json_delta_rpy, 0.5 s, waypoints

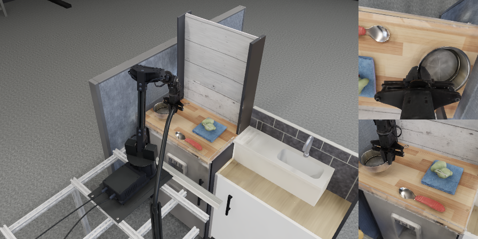R 292 111 54, 0 0 -100, -11 99 1, 6. Camera -513 -596 902, 59 49 -64, 64 -77 0

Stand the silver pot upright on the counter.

{"arm": {"position": {"x": 24.9, "y": 3.6, "z": 3.2}, "rotation": {"roll": -0.3, "pitch": -0.8, "yaw": 42.3}, "grip": 0.00}}
